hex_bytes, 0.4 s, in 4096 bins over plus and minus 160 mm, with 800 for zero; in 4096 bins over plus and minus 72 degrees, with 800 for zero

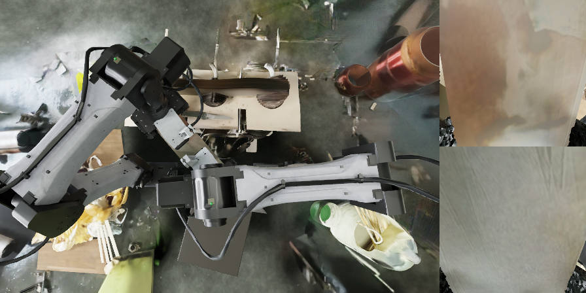R 13 578 -27, 9 100 -2, 76 -5 65, 75. L -134 572 142, 1 100 -6, -75 -3 -66, 74. Camera 1192, 0 99 13, 100 0 0

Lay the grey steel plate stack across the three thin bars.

A169A47CB7F87FF78F6995F573A7BD80480F7856A9
